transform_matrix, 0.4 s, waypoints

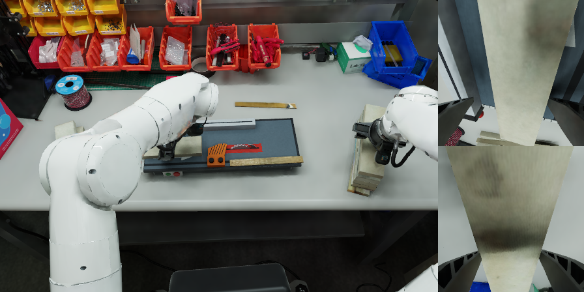R 519 -433 97, 43 -16 -89, 35 94 0, 61. L 564 171 78, 23 41 -88, -97 3 -24, 81. Camera -19 0 874, 57 0 -82, -5 -100 -4
right matrix: -0.834 0.349 0.428 0.519 0.311 0.937 -0.159 -0.433 -0.456 0.000 -0.890 0.097; gripper: 0.061
left matrix: 0.072 -0.971 0.229 0.564 -0.913 0.028 0.407 0.171 -0.401 -0.239 -0.884 0.078; gripper: 0.081

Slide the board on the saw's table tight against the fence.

right matrix: -0.835 0.351 0.424 0.516 0.310 0.936 -0.165 -0.434 -0.454 -0.006 -0.891 0.087; gripper: 0.081
left matrix: 0.116 -0.933 0.341 0.593 -0.916 0.033 0.400 0.168 -0.385 -0.359 -0.851 0.082
